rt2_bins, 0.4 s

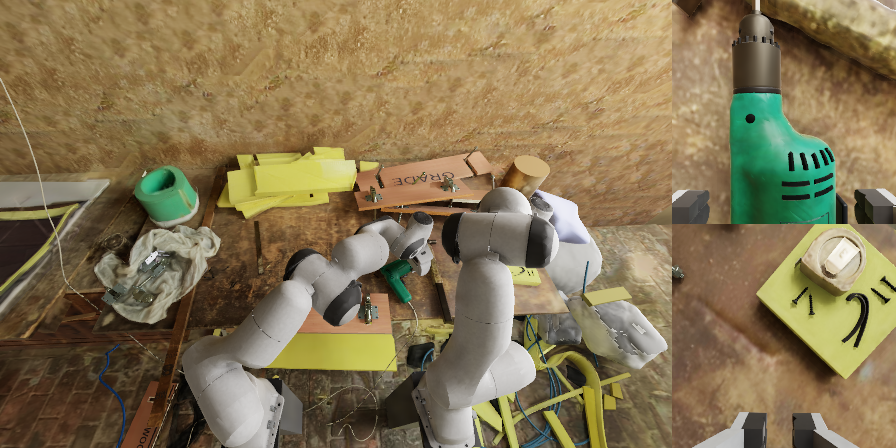R 454 -643 140, 0 -1 -100, -84 -55 0, 14. L 475 -278 65, -1 2 -100, -91 -42 1, 78. Camera -117 35 1091, 62 -2 -79, -4 -100 -1

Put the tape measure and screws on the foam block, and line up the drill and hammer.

0 128 128 128 128 128 128 205 128 128 116 128 128 128 0
